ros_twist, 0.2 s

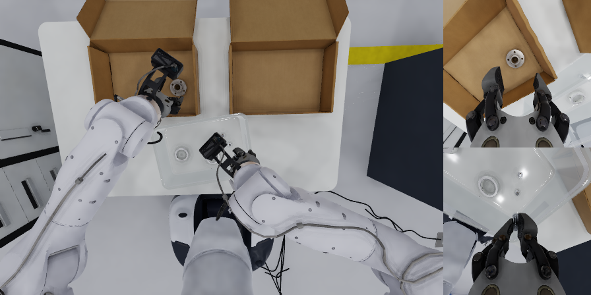R 397 -78 112, 11 10 -99, 71 -71 1, 8. L 592 108 101, 33 -21 -92, -58 -82 -2, 59. Camera 546 -31 710, -19 0 -98, -3 -100 1

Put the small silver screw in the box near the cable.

right_twist: {linear: {x: 0.001, y: -0.003, z: 0.001}, angular: {x: 0.00, y: 0.00, z: 0.00}}
right_gripper: {position: 0.000}
left_twist: {linear: {x: -0.003, y: 0.001, z: 0.002}, angular: {x: 0.00, y: 0.00, z: 0.00}}
left_gripper: {position: 0.059}
